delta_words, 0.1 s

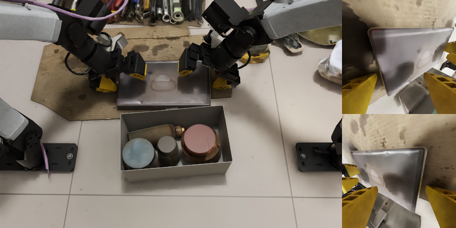R 44 667 460, -51 86 0, 86 51 -5, 94. L -145 667 455, 52 85 -7, 85 -52 -1, 93. Camera 707, -4 88 47, 100 5 0

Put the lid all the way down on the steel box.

R left 17 up 6 away 7 tipaway 1 ccw 1 tipleft 1 open 1 L right 15 up 6 away 14 tipaway 2 ccw 1 tipright 1 open 1
